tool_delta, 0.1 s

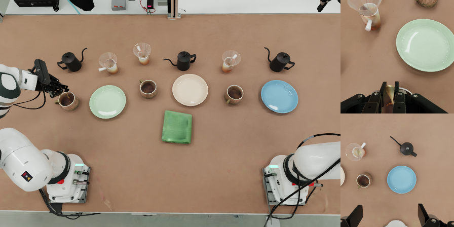R 554 543 579, -1 100 -7, 100 1 0, 89. L -540 913 476, 48 85 23, 43 0 -90, 17. Camera 1041, -1 94 35, 100 1 0

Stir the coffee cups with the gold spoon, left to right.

L501525501500499501483
